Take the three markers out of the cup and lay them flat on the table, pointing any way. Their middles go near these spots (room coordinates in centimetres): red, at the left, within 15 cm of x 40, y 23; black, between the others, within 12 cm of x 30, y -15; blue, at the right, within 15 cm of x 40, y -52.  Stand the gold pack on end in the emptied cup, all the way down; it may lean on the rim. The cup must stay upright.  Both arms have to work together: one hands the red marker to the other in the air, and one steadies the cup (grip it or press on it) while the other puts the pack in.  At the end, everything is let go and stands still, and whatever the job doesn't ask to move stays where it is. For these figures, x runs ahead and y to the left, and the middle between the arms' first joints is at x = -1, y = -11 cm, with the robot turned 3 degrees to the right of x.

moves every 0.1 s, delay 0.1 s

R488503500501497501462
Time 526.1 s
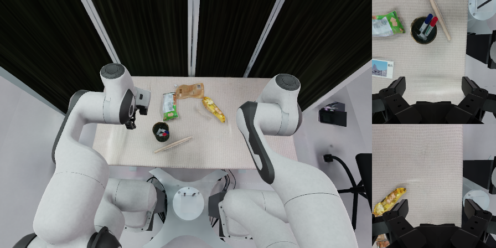C568 R571709329501600499494499400085e563624212 L444710339499600499492499400085e438624222

R476505499503495501462
R450511498505489503464
R427517496507484504480
R414523492509481505495
R410525488510480505500
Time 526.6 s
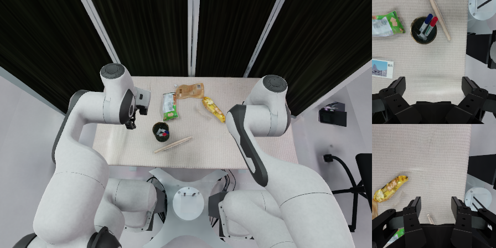C568 R554711332498600504507504400047e565624212 L444710339499600499492499400085e438624222

R411525486510480505500
R414523487510481505500
R415523488510482505500
R415524490509482505500
R413527492508482505500
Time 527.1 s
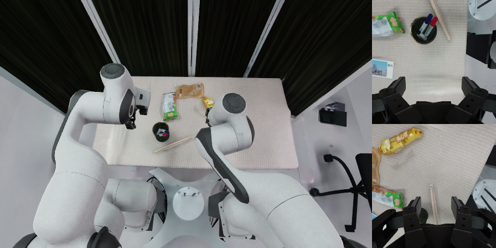C568 R523717330491598517530518407047e569624213 L444710339499600499492499400085e438624222

R411530494507482505500
R411535496506482505500
R411538497505482505500
R422545502504482505500
R431551507503482505500
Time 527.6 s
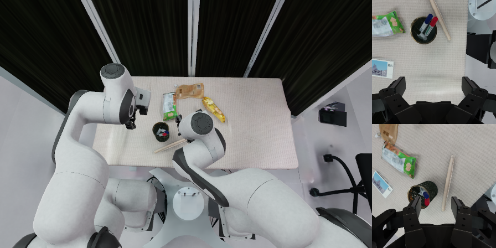C568 R490726329480594529552535422047e566619228 L444710339499600499492499400085e438624222

R451548510502484504500
R467543511501487502500
R481530508500492501500
R488517505499495500500
R492508503500496500500
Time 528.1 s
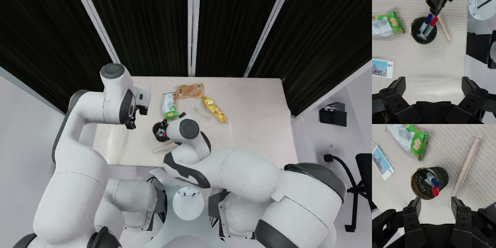C568 R478738331473592528560539431047e557616246 L444710339499600499492499400085e438624222

R495503502500497500500
R496503502
R497504501
R497504501
R497505501
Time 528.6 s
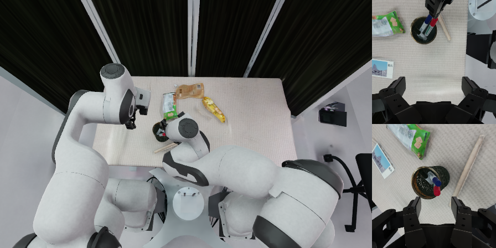C568 R478738332472592528562539432047e556616248 L444710339499600499492499400085e438624222

R497504501
R498503500
R499502500
hold
hold
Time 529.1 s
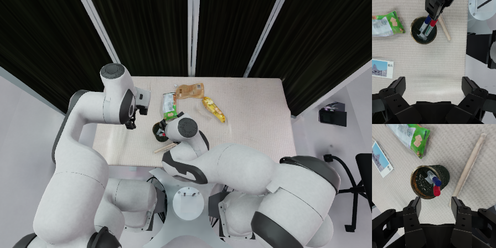C568 R477740332472592527562539432047e555616250 L444710339499600499492499400085e438624222

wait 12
R500503501
R499508502501500501500
R498518504501501502500
R498529505501501502500
R497539506
R495544507500501501500
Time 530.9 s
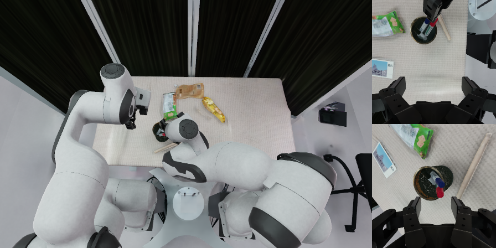C568 R476743334470591530562542434047e553617255 L444710339499600499492499400085e438624222

R493542508
R492537508498502502500
R493528506498503501500
R490519504
R489510502
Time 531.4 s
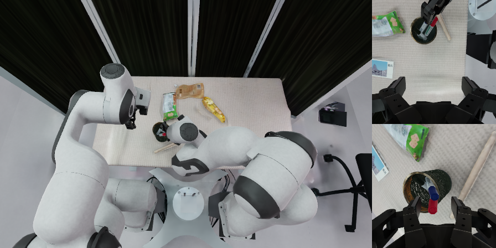C568 R476754336470591530562542434047e549619266 L444710339499600499492499400085e438624222

R490505501
R494504502
R497504503
R497505503
R497505502
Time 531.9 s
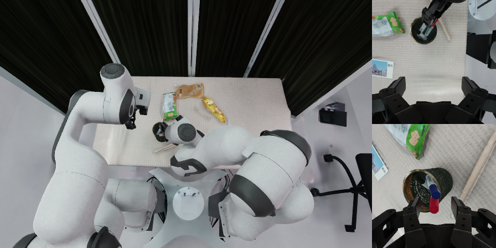C568 R474754336470591530562542434047e546620267 L444710339499600499492499400085e438624222

R497505502
R497504501
R498503501
R499501501
R499500500
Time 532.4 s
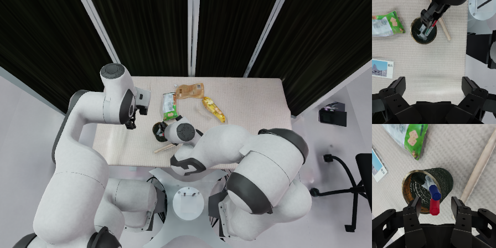C568 R474756337470591529560542432047e545620268 L444710339499600499492499400085e438624222

hold
hold
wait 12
R501499500500500500460
R501499500500500500460
R501499500500500500460
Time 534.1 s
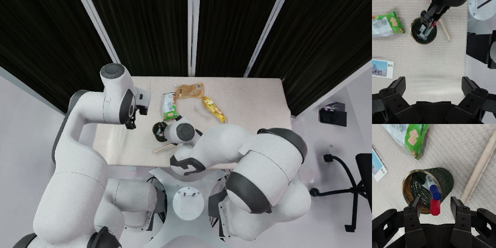C568 R473756337470591530560542432037e545621269 L444710339499600499492499400085e438624222

R501499500500500500471
R501499499500500500484
R501499499500500500484
R501499499500500500484
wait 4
R502495499
R503491498
R506479495
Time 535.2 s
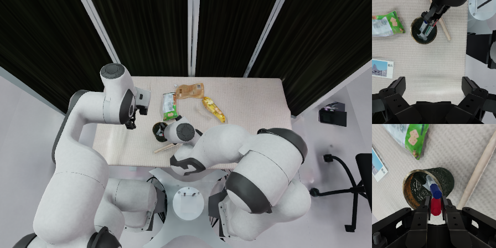C568 R473755337469590530560543433016e547620267 L444710339499600499492499400085e438624222

R510469493
R515454489
R519442485
R521434483499498500490e558488434 L506504504500500496474
R523432483e560494432 L512508508500499491474
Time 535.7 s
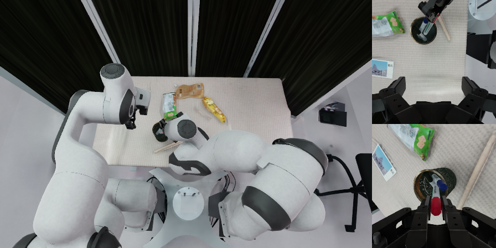C568 R475743336470590530559543432016e555617259 L444710339499600499492499400083e438624222

R525442494497494507490 L527518518500498481477
R527453507495492513490 L538528526499498472493
R525473520491488521490 L546537531499499467500
R520488527488486527490 L548543533498499465500
R513498531486484530490 L547542527498499465500
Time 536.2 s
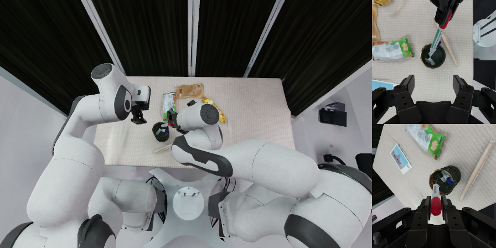C568 R485722340453585523556549434016e576617249 L458715347532595500496502400059e434621231

R507498535486483533490e522509555 L546538521498498466500
R501494533489485530490e509507545 L539533513498499473500
R497489532493488526490 L532529507499499480500
R493488525498493516490 L525526504500499489500
R489492516501496507490 L521525502500500494500
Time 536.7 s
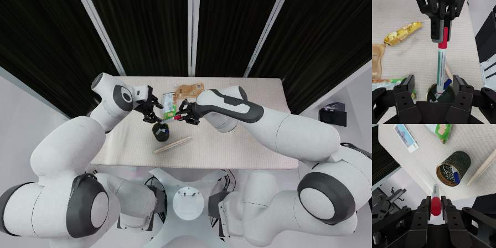C568 R491723348426567503549557434016e586619261 L472725351562579498498500400059e430617248

R486496508502497502490 L515520501
R487499505 L511517500
R490501506 L506513500
R492501508 L503510500
R494502508 L501509500
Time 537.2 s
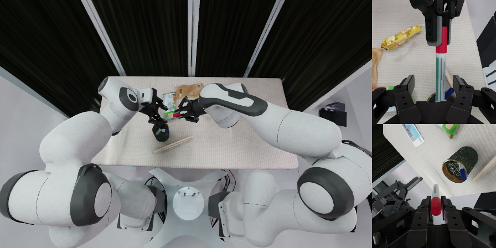C568 R489721349423564502548559435016e585619263 L477730351564577498498499400059e431616253

R497504507 L501508500
R499504504 L501508500
R500503502 L501506500
L501503500
R501499499
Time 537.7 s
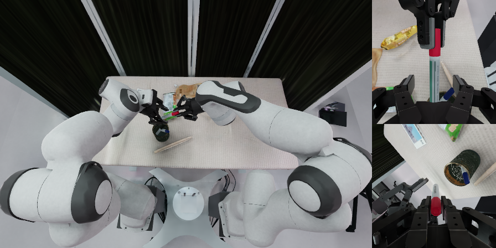C568 R488722351424565502549559436016e581619264 L477732351564576498498499400059e431616254

R501498498
R501497498
R500497498
R500497497
R500497498
R500497498
R500497498
R500497498
R500497498
R500497498
R500498498
R501499498
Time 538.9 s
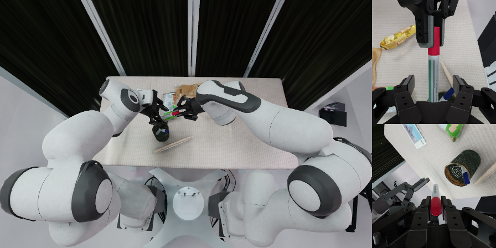C568 R488722352424565502549560436016e581619264 L477732351564577498498499400059e431616255

R501500498
R501501498
R501502498
R502503498
R501502498
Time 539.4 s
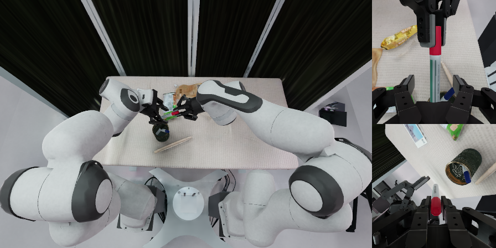C568 R488721351423564502548560436016e582619264 L477732352564577498498500400059e431616255

hold
hold
hold
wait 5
L500501499500500500460
L500501499500500500460
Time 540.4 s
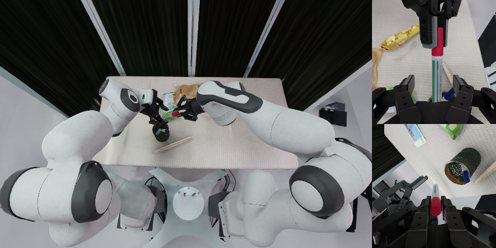C568 R488722351423564502548560436016e582619264 L477731352564576498498500400056e431616255

L500501499500500500460
L500501499500500500460
L500501499500500500475
R499500498 L499500500500499500485
R499500498 L499500500500499500486
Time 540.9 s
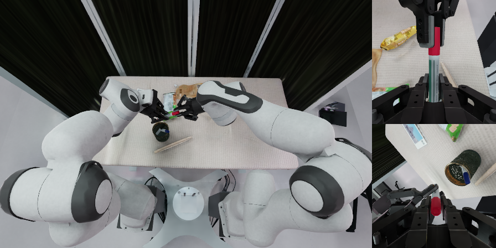C568 R488722351424565502549560436016e582619264 L477732351565576498497500400014e431616254

R499500498 L499500500500499500486
R499500498
R499500498
R499500498
hold
R500500498499500500527
R500500499499500500527
R500500499499500500527
R501500500499501500516
R502500502
